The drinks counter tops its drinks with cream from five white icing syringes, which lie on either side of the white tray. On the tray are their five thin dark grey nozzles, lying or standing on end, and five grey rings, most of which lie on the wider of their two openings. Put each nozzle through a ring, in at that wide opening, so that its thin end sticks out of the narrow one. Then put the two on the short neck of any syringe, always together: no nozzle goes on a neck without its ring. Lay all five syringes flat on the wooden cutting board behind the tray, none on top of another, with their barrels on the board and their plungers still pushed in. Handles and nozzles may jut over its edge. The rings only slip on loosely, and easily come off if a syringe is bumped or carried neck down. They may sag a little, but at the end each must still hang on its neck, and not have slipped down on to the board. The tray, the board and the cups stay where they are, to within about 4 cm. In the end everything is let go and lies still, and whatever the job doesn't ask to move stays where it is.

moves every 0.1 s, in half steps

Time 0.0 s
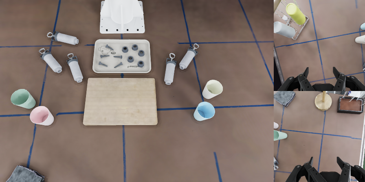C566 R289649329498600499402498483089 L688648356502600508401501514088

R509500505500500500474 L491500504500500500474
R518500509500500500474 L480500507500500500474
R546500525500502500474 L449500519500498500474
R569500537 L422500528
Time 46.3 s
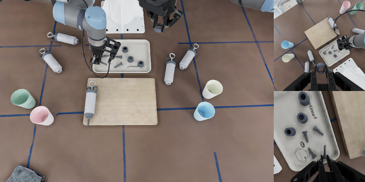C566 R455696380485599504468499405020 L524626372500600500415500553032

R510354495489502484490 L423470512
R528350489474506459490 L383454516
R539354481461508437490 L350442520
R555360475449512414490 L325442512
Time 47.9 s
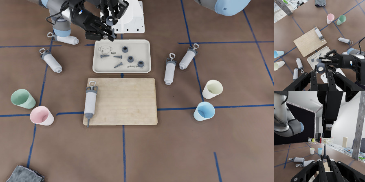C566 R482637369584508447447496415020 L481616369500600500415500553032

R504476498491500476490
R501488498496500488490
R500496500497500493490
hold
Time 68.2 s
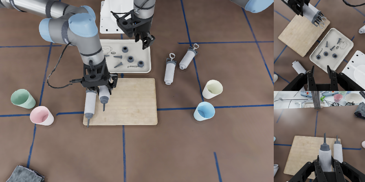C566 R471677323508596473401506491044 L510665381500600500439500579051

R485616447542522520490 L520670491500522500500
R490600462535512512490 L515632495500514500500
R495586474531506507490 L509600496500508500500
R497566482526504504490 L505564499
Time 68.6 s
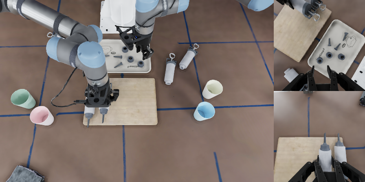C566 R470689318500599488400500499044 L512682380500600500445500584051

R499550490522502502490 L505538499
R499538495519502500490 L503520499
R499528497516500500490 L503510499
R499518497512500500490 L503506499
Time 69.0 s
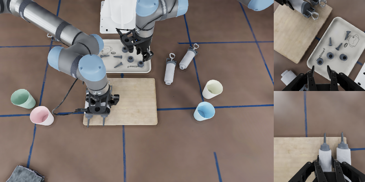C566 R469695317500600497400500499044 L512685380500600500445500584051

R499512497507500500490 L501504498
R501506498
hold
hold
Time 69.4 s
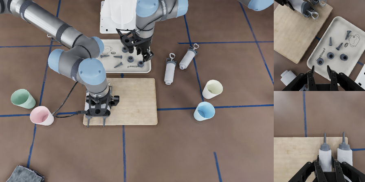C566 R470696317500600499400500499044 L512686380500600500445500584051

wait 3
L500506500
R498502499 L498516499
L498540499
L500562500
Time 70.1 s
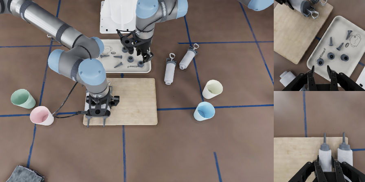C566 R470696317500600499400500499044 L512688380500600500445500584051

L499572502
L501578503
L501568503
L502558504
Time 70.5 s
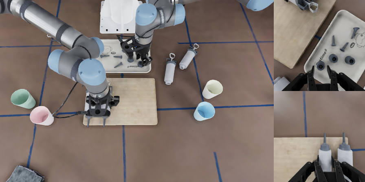C566 R470696316500600499400500499044 L512696380500600500446500584051

L501540503
L501524503
L501514503
L501506503
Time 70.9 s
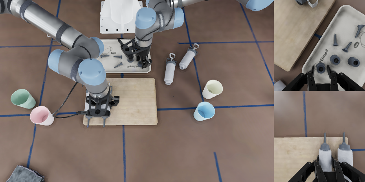C566 R470696316500600499400500499044 L512700380500600500445500584051

L501504503
hold
hold
R499502502500500500514 L502502501500500500460
R499502502500502500508 L502500501500500500460
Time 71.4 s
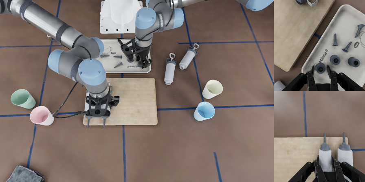C566 R470696316500600499400500499044 L512700380500600500446500584050

R499502502500500500508 L500500500500500500460
R499502502500500500508
R499490502500500500508 L500498500500500500466
R497478501 L500498500500500500469
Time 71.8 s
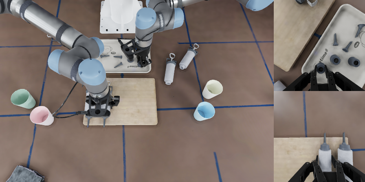C566 R470696316500600499400500499052 L512701380500600500445500584032

R497446501 L500488500500500500469
R497414501 L500476500500500500469
R497386501 L498444499
R498368503500498500500 L499414497
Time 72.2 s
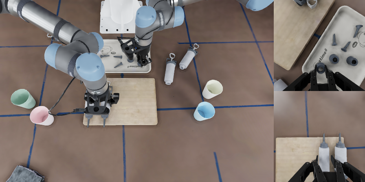C566 R470687317500600499400500499052 L512698380500600500446500584032

R494384517501488503500 L507370492500494500490
R492404533501476503500 L513336489500488500490
R485440563500454504500 L525308482500478500490
R482468589500436507500 L533290476500468500490
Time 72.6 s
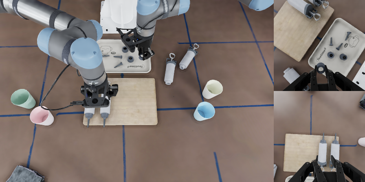C566 R469675320499600499401499490052 L514680379501600500442500581032

R475490623500412507500 L544280470500460500490
R474504652501394510500 L547276468499454502490
R469510673503378511500 L550278467499452502490
R465512687503368514500 L549282469499452502490
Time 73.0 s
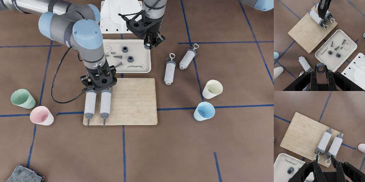C566 R466675336496600498413495451052 L519654375501600500428500570032

R464514693505364515500 L545304471499458502490
R463514697508360514500 L540326475500462500490
R462514699510360515500 L530366481500472500490
R462514699511360516500 L523398486500478500490
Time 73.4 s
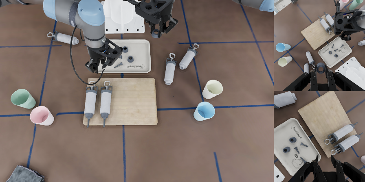C566 R462677360491600497455493411052 L524633372500600500418500557032

R464514688512366514500 L515434490500486500490
R466514678512374514500 L509460493500492500490
R472530649512396512500 L505476496
R476544621510414511500 L501488498
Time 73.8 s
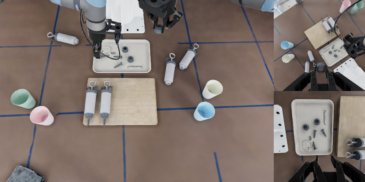C566 R458679381487599496506497400052 L525627372501600500415500553032

R485550584508442507500 L499492497
R489552554504462505500 L498494499
R495538532503480502500 L498496499
R497528517502490501500
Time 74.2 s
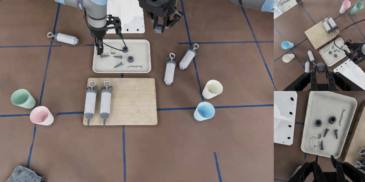C566 R457685389485599496525499403052 L525626371501600500415500553032

R497516510
R499510506
R498504503
hold
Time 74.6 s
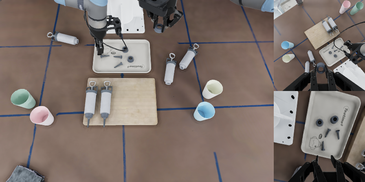C566 R456686390485599496526500403052 L525626371500600500415500553032

hold
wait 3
R500508500500498500485
R500516500500496500485
R500540500500496500485
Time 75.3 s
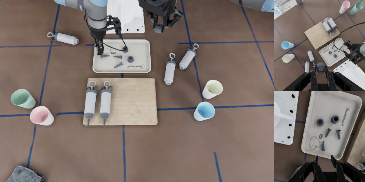C566 R456687390485599496527500404048 L525626371500600500415500553032

R500562500
R501574498500498500493
R501578498
R501568498
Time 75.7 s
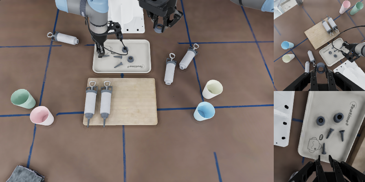C566 R456695390485599496528500404037 L525626371500600500415500553032

R500556500
R500538500
R500524500
R500512500
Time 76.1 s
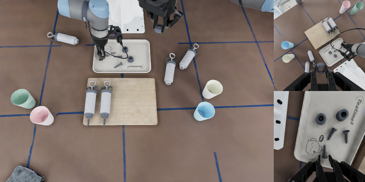C566 R456700390485599496528500404037 L525626371500600500415500553032

R500506500
hold
hold
hold
hold
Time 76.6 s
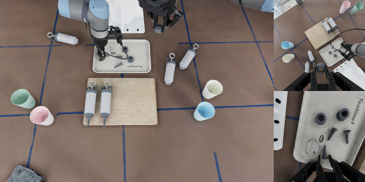C566 R456701390485599496528500404037 L525626371500600500415500553032

R500498500500500500464
R500496500500500500464
R500498500500498500464
hold
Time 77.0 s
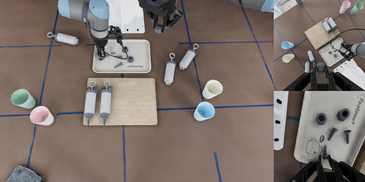C566 R456701390485599496528500404026 L525626371500600500415500553032

R500500500500500500500
R500500500500500500512
R502498501500500500512
R502498501500500500512
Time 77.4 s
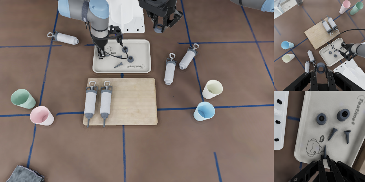C566 R456701390486599496528500404020 L525626371500600500415500553032

R502488501500500500512 L490496501
R502478501500500500512 L479492504
R502446501 L451480508
R502416501 L425468513
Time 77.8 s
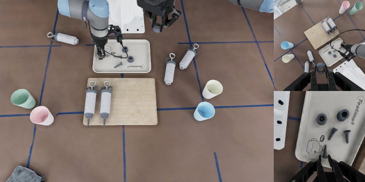C566 R456699391485599496528500404032 L523625372501600500415500553032

R507382497497502493500 L384452519
R511356490491506488500 L351438523
R524352479480516467500 L326440515
R532354470468526448500 L310444505
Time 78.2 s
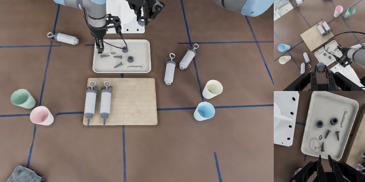C566 R458684390491599493525495403032 L507619374501600500415500553032

R544366458461536425500 L321462488
R554372453455544408500 L335478476
R562376451457546393500 L372490472
R564376447459548385500 L402498474
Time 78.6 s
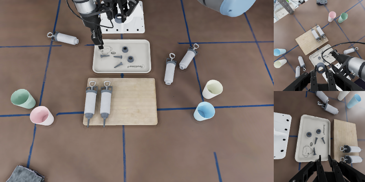C566 R464670384522594474504472404032 L487616372501600500415500553032

R564374447466546377500 L437500481
R561372448471542373500 L462500489
R560374447478536370500 L480500495
R555376447481532368500 L489498498
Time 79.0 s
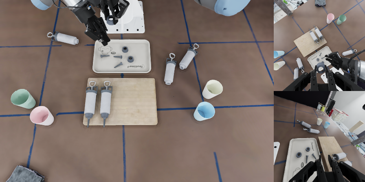C566 R473656378559567455470467411032 L481616370501600500415500553032

R551380449487524371500 L494498499
R548384452490518373500 L496498500
R542396457492510385500
R536408463495504399500
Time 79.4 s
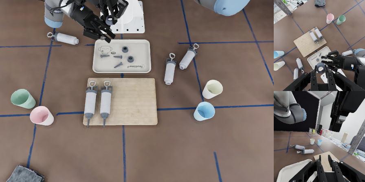C566 R480643372581527447450484415032 L481616370501600500415500553032

R526428472496500421500
R519444476498500441500
R512462484498500461500
R509476489499500478500
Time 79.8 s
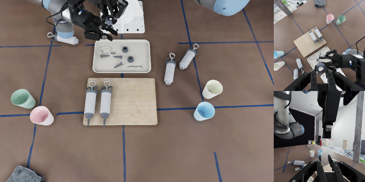C566 R482636369585503447447498415032 L481616370500600500415500553032

R504486493500500488500
R503490495
R502492497
R502494497
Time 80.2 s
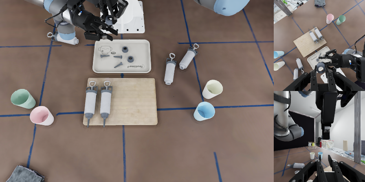C566 R483635369585500447447500415032 L481616370500600500415500553032

R502494497
R501496498
hold
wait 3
R498504503499500506505 L512502500
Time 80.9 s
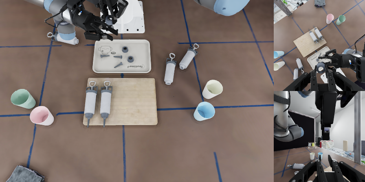C566 R483634368585500447447500415032 L481616370500600500415500553032

R494510506500500512505 L521504501
R487526511500502531505 L551512500
R480540518501502545505 L578518502
R467560527503500569500 L617526503
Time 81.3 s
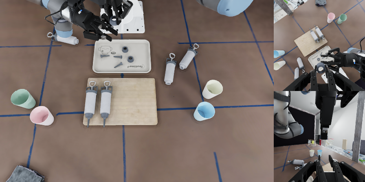C566 R482636369584509446447494416036 L486617370500600500415500553032

R459576534503500588500 L651534504
R448590541506494606500 L675538504
R440600546509490617500 L690542506499498502490
R433604549512482624500 L678538506
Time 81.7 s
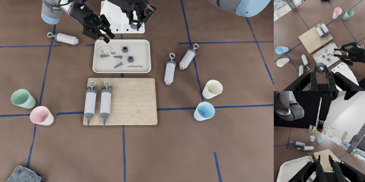C566 R477646373574543448455475414036 L505622371500600500415500553032

R429608553517476627500 L662534506
R424606553523470626500 L626526503
R421606553527464626500 L596518504
R421602553535460621500 L562510502
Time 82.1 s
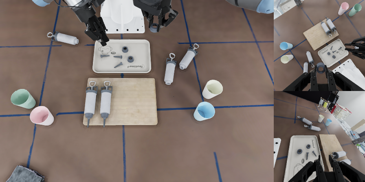C566 R470660380546580461482465408036 L522626371500600500415500553032

R423600554538456619500 L537506501
R426598554545454611500 L519502500
R430596551549454604500 L508500498
R442598542545462585500 L504500498
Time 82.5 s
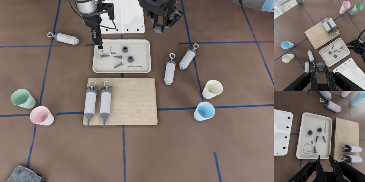C566 R461673386508598481514480403036 L525626372500600500415500553032

R454596533537470567500
R471582522525480543500
R480570514517488526500
R489548507510494515500
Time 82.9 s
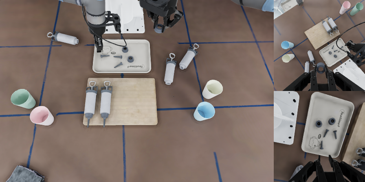C566 R457683389487599494527497404036 L525626371500600500415500553032

R493532503505496508500
R497518501
R500510500
R500506500
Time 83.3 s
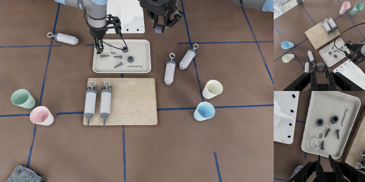C566 R456685389485599495528499404036 L525626371500600500415500553032

hold
hold
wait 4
R501506503500504500500
R502514504500508500500
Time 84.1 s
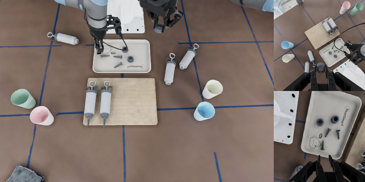C566 R456686389485599495528499404036 L525626371500600500415500553032

R501538505500510500500
R501560505501510498500
R502572504501508498500
R499580502
